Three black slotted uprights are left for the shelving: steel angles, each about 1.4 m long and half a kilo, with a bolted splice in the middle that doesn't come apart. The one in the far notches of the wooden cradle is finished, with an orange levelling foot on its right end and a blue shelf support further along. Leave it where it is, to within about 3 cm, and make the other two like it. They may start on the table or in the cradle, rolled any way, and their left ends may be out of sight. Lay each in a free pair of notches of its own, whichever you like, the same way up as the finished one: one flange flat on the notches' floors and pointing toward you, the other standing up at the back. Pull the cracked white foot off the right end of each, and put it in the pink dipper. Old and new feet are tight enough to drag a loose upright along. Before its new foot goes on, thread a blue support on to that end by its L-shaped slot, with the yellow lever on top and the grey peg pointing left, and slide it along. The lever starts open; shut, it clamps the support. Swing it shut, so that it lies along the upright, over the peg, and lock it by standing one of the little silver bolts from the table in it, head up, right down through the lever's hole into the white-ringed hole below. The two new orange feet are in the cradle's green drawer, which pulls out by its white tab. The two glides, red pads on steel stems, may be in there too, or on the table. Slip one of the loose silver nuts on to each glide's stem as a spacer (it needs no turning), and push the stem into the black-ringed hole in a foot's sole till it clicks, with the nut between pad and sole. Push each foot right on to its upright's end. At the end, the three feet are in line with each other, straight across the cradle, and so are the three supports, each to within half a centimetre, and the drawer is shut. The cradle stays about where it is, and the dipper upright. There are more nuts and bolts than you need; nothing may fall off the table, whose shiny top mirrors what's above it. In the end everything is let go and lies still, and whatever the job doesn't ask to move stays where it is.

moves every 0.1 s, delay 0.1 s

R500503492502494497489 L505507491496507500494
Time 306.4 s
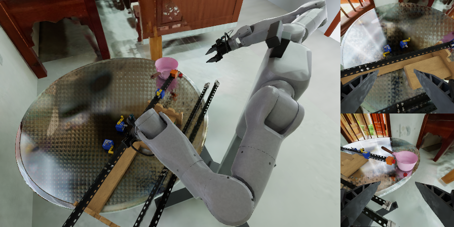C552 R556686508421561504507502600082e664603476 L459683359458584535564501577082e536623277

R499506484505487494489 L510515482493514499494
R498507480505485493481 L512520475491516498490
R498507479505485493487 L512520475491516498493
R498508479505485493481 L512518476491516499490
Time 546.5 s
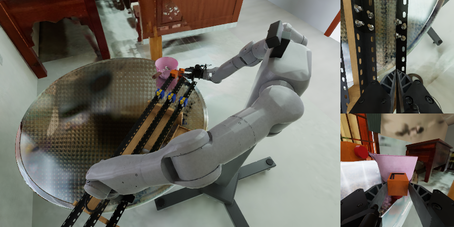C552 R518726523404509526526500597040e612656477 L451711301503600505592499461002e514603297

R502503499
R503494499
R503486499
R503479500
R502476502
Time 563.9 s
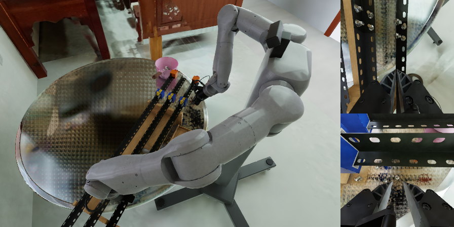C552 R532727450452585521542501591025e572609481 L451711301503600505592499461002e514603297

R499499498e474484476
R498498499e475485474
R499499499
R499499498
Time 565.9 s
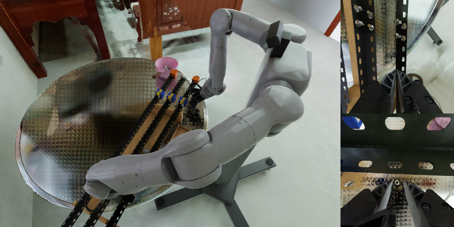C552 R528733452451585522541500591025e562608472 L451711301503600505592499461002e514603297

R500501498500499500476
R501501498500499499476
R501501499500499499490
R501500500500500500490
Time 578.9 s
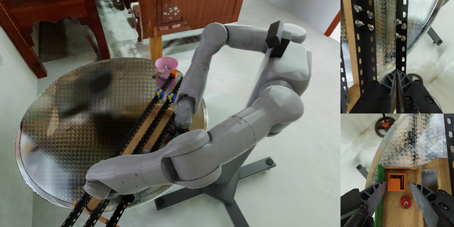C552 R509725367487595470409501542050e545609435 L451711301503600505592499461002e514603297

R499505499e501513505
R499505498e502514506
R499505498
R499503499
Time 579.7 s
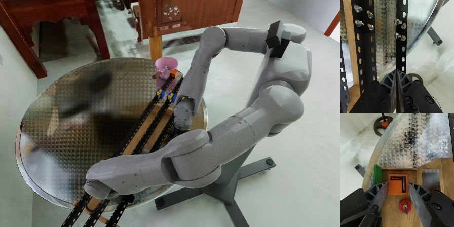C552 R508727367486595471409499542040e545613436 L451711301503600505592499461002e514603297

R501500499500500499461
R501500499500500499461
hold
hold
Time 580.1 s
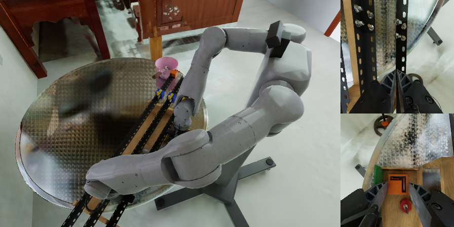C552 R508727366486595471409500542040e545612436 L451711301503600505592499461002e514603297

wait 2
R500486499
R500471499
R500469505500503501490
R501476510500507501490
R507488517500513501490
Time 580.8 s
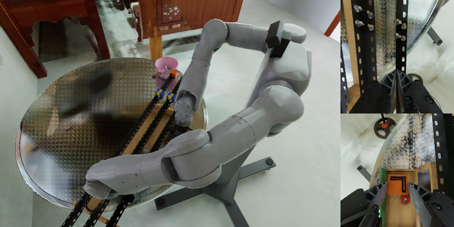C552 R509718367486595472411500545040e545607439 L451711301503600505592499461002e514603297

R509496522500517501490
R513500523500518499490
R512500522499518499490
R511500520499517500490
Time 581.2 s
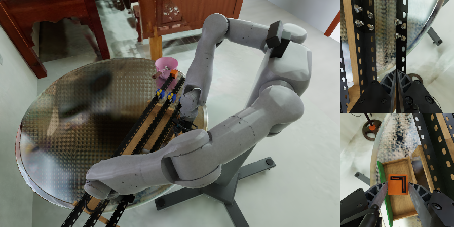C552 R513716375479595477425499566040e548606448 L451711301503600505592499461002e514603297

R510500518500515500490
R509500513500511500490
R505500507499506500490
R504500506499505500490
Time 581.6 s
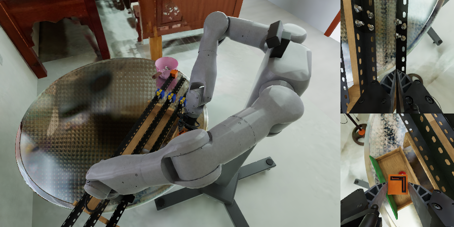C552 R516716382475595481438499579040e550607454 L451711301503600505592499461002e514603297

R503500507500506500490
R504500507500506500490
R503499505500505500490
R503500505500504500490
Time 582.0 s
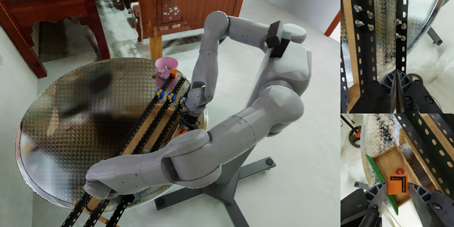C552 R517717384474595483444499583040e551608456 L451711301503600505592499461002e514603297

R502500504499504500490
R503500505499504500490
R503500505500504500490
R502500503
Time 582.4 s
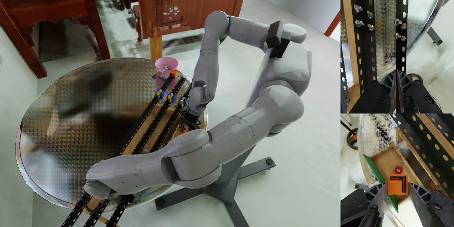C552 R518717386473595484449500586040e552608457 L451711301503600505592499461002e514603297

hold
hold
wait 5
R492500495
R484501491
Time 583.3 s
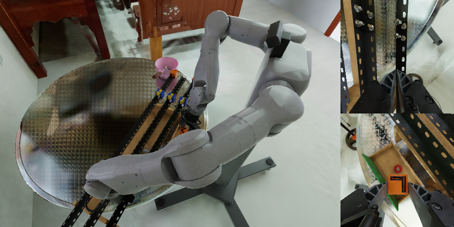C552 R518717387473595485451500587040e552608457 L451711301503600505592499461002e514603297

R487501492
R490502493
R490502493
R489501494
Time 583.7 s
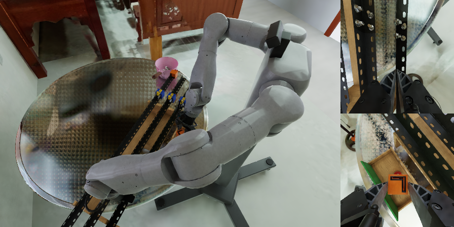C552 R513717384472595485451500587040e550609454 L451711301503600505592499461002e514603297

R491501495
R495501497
R498503498
R500505499
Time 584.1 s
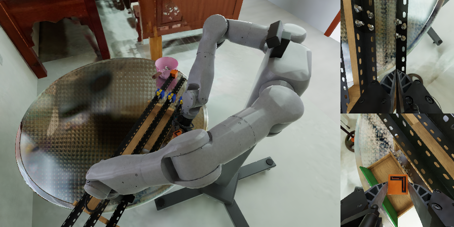C552 R510717382472595485451500587040e549610452 L451711301503600505592499461002e514603297

R500505499
R500505500
R500505500
R500506501
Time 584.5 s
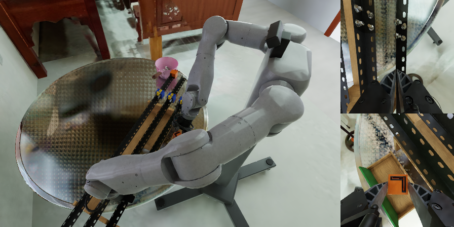C552 R510719382473595484451500587040e549611452 L451711301503600505592499461002e514603297

R500506500
R500504501
R500502500
hold
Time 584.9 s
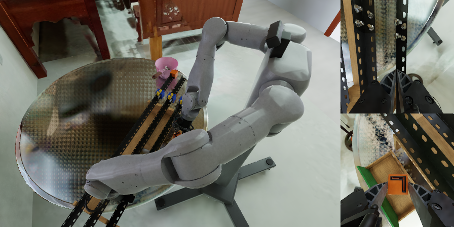C552 R510720382473595484450500587040e549612451 L451711301503600505592499461002e514603297

hold
R499504501
R499506501
R500507500
R500506500
R500505500
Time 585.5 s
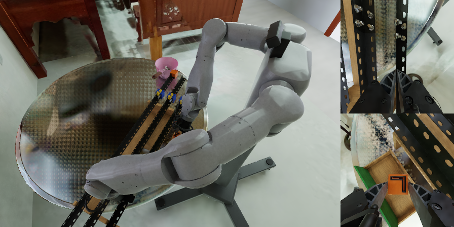C552 R509722382473595484450500587040e549613451 L451711301503600505592499461002e514603297

R500505501
R501506501
R501505501
R501503500
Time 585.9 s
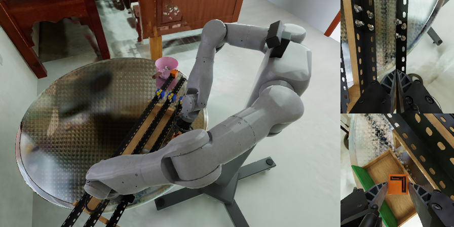C552 R509723382472595484451500587040e549614450 L451711301503600505592499461002e514603297

R501503500
R502503500
R502503500
R502503500
R503503500
R503503500
R503503500
R503503500
R503503500
R503503500
R503503500
R503503500
R502502500500500500504
R501500500
R501500500500500499514
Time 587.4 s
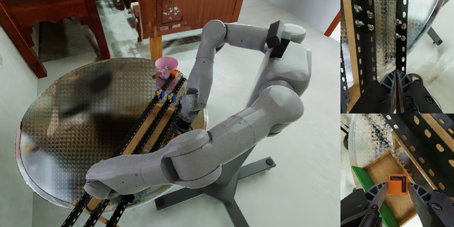C552 R509723382472595484451500587040e549614450 L451711301503600505592499461002e514603297

hold
R500500500500500500506
R500499500
R499499500499500503500
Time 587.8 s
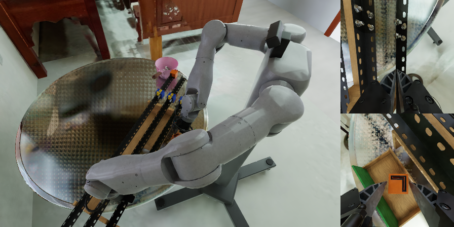C552 R509723382472595484451500587052e549614451 L451711301503600505592499461002e514603297

R499499500497499505500
R501501502495499510500
R502502502492500513500
R506503502492500513500
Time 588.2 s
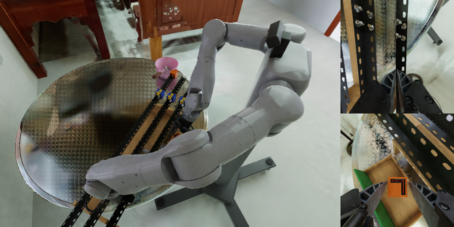C552 R507722381460589478450499587051e551616454 L451711301503600505592499461002e514603297

R505503503492500513500
R505504502492500513500
R504504503492501514500
R505504503492500514500
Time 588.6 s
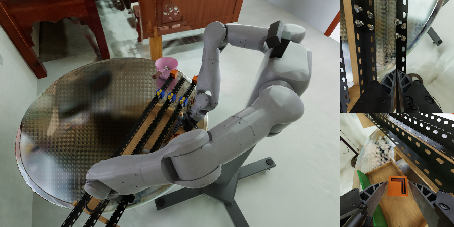C552 R507722381442574467450499587051e554621459 L451711301503600505592499461002e514603297

R506505503492500513500
R505505503492500513500
R503505503492500513500
R503506503496501507500
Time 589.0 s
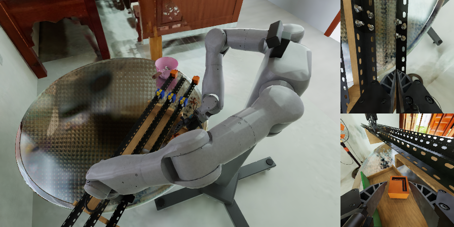C552 R507721380428555458450500586051e557628461 L451711301503600505592499461002e514603297

R503506503
hold
hold
hold
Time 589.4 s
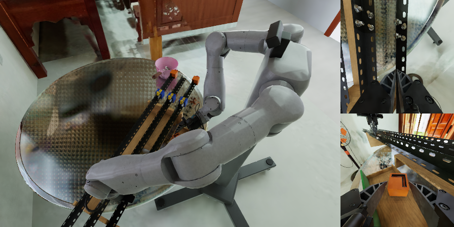C552 R508723381425552458451500587051e558631461 L451711301503600505592499461002e514603297

hold
R500501501
R499501501
R499501500500500500460
R500501500500500500460
R500500500500500500462
R500500500500499500461
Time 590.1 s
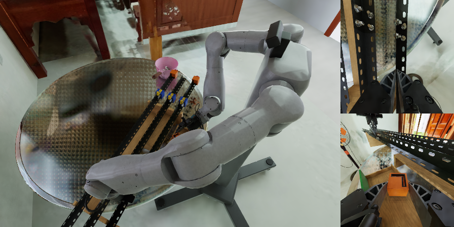C552 R508723382425551458451500587040e558631461 L451711301503600505592499461002e514603297

R500500500500499500461
hold
hold
hold
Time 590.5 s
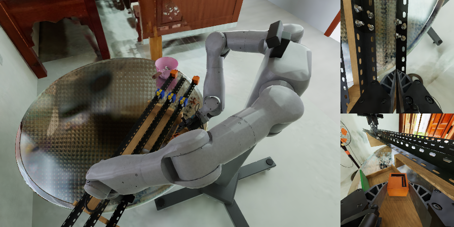C552 R508723381426551457450500587040e558630461 L451711301503600505592499461002e514603297

hold
R500488500
R500475500
R499467499
R498466499
R499479499
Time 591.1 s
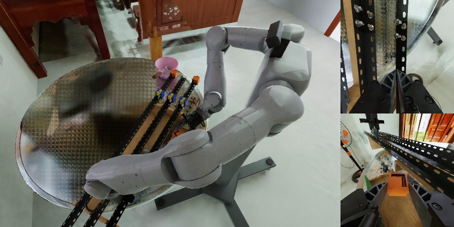C552 R508714382426552457450500586040e558625463 L451711301503600505592499461002e514603297

R499491499
hold
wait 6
R503488508505500497490 L500500500500500501514
R506477517509499494490 L500500500500500501508
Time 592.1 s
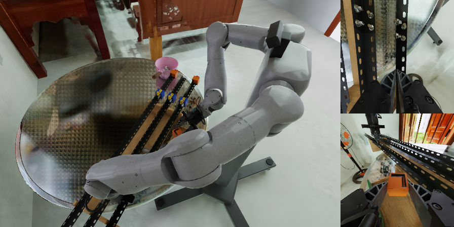C552 R509710382426553458450499587040e558620465 L451711301502600505592500461003e514603297

R504469518509498495490
R503469519510498495490 L501501499500500500508
R505468519510498494490 L501501499500500500509
R503468518509499495490 L501500499500500499505
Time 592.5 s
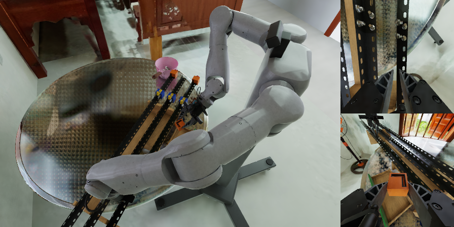C552 R512701390434566465448492585040e560605470 L451711301501600505592501461015e515603297

R503471522510498495490 L501496500500500499508
R504473525511497494490 L501492500500500500507
R502476523509498495490 L500491500
R501479525508498495490 L504485502
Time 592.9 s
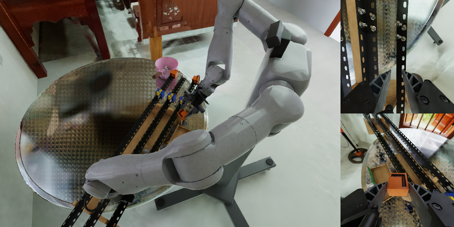C552 R515691399442577474444485581040e566589473 L451708301502600505592500461024e516602296

R503483531509498493490 L507479504502499500500
R501486529508499495490e518471500 L505480506503499501500
R501490530507498495490e516475499 L514492511504499501500
R503495534508497493490 L525502520506499501500
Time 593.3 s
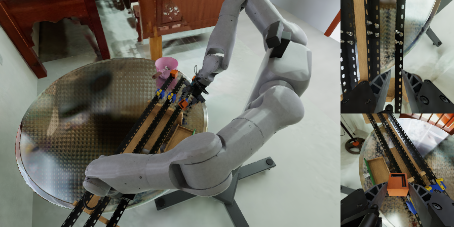C552 R517685409451585481439482577040e573578474 L453702302501600507592502462024e520599291

R499495537509498494490 L530506523507498501500
R499497538508498494490 L529506524508498502495
R500500539507498493490 L529506524508499502495
R500501540508499492490 L530506524507498501500
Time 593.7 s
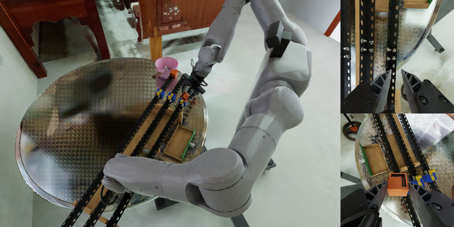C552 R519684423461591489433480572040e579571474 L464704310498599516593507465021e529600281

R499500525505500496490 L518504516505499500500
R499500524505499496490 L518504516505499501500
R503502532506497493490 L524505519506498502500e526521484
R501501540508497493490 L530506525508498501500
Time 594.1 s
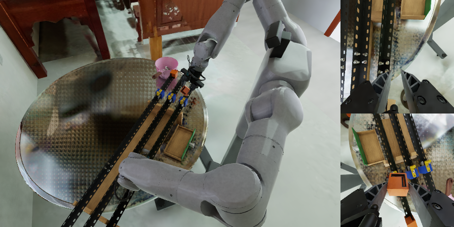C552 R520685434470595496429481568040e581569474 L473706317495597522594512468020e537605275

R500500525505499496490 L519504514505499500500
R500500524505499496490 L519505514504499501494
R503502532506498493490 L524505519506498502494
R502502540508498492490 L531506524508498501500
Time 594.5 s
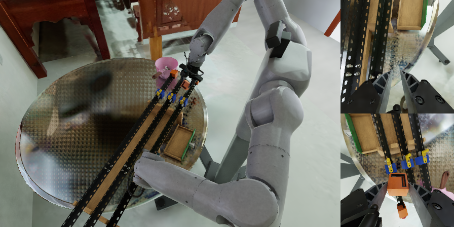C552 R521685446478598502425482564040e582567473 L481708324493595529594516471016e546612270

R500501525505499495490 L518504514504499500500
R500500525505499495490 L519504514504499500500
R503501533507497493490 L524506519506499502500
R502501540508498492490 L531508522507498501500
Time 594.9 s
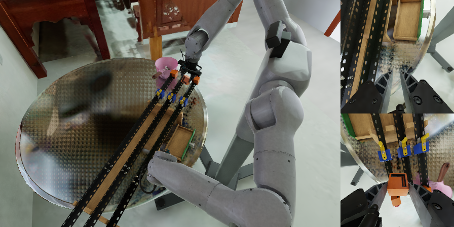C552 R522686457487599510421484560040e580566471 L489709332490593536595520474014e554618268

R501501524505499496490 L521505513504499500500
R500502524505498496490e490497489 L521505513504499500495
R504503531506497493490e487498487 L525506518506498501495e514501497
R502501540509497492490 L532508522507498500500e516500497
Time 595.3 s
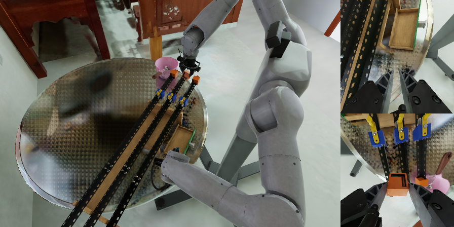C552 R523686469495598517418486556040e577565467 L498711338487589543595524478011e561621267

R501501524505499495490 L522505512503500499500
R502504522505499495490 L522505513503499500500
R504507529506497493490 L526506519505498501500
R504508536508497492490 L534508522507499500500
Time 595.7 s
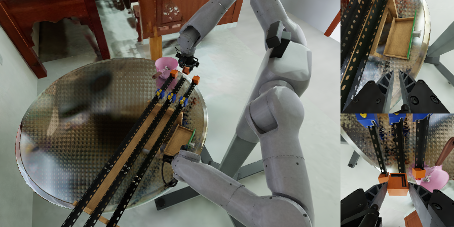C552 R524687480503597525416489552040e573566464 L506713345484586548595527482010e566622266

R504513532507497492490 L532508522507499501500
R505519528507497492490 L533508522507498501500e508498499
R506522526507497492490 L534507523507498500500e505497499
R506527522507497492490 L535508522506499499500
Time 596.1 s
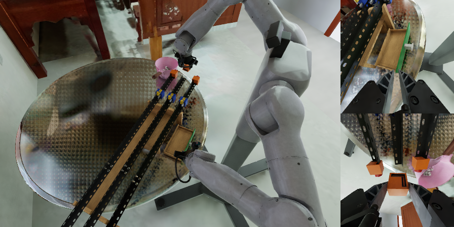C552 R525692492512593536413493548040e566572462 L517716354480580556594532488010e571623266

R506531520506497492490 L533507523507499500500
R508533518506498492490 L531506523507498501500
R505520511504499496490 L520503514504499500500
R503515506503499497490 L517504512504499499490
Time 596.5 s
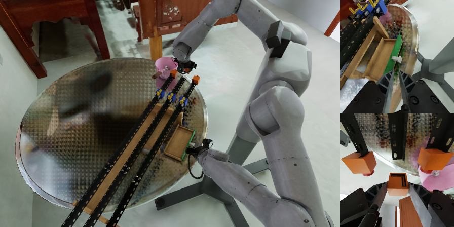C552 R527703500519588543411497545040e559583461 L529719362477575562594534493010e574625266

R500514506503498497490e489516491 L516505514504499501490
R502515505503498496490e488517491 L518507514504499500500e503509503
R501512504503498497490 L514505512503499500500e503508502
R500507503 L509504507
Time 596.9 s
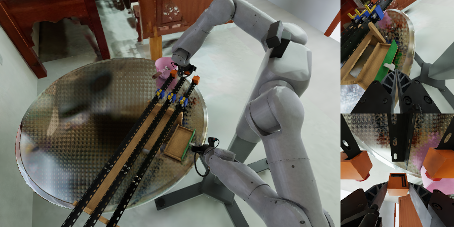C552 R528708501521586547410499543040e555588458 L535721368476572566594535496000e576628267

R499503499 L502506503
R497500497 L498508501
R497500495 L497507502
R497500495 L498506502
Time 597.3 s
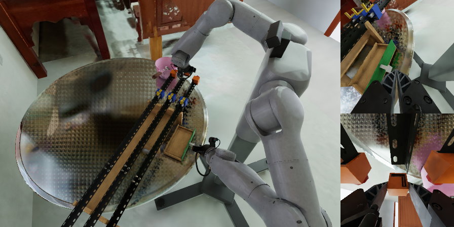C552 R527710501522585548409499542040e554590458 L536723369476571566594535497000e577631268

R498501496 L498505502
R498501497 L499505501
R498500497 L499505501
R498500496 L499505501
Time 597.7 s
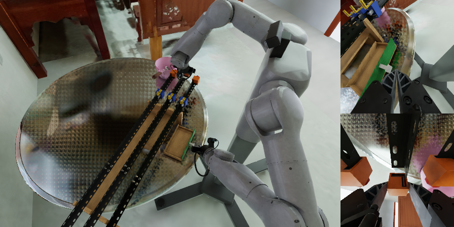C552 R527710499522585548409499542040e554590457 L535725369476571566594535497000e577633269

R498500497 L500503501
hold
hold
hold
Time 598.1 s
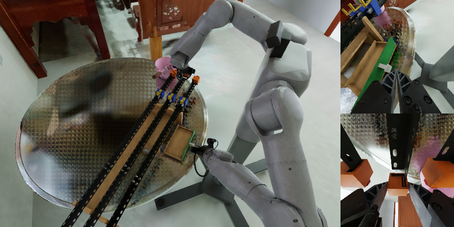C552 R526710498522585548409499542040e554590456 L535726369476571566594535497000e577634269

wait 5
L495500502
L490500504
L485500505
L483500506
L477500510
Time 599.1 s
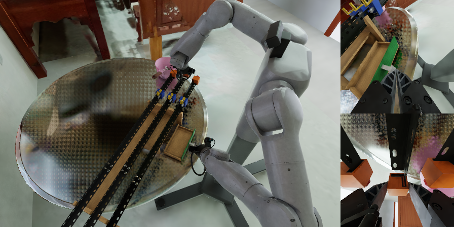C552 R526710498522585548409499542040e554590456 L531726371476571566594535496000e575637271

L471499513
L467498514
L466498515
L466498515
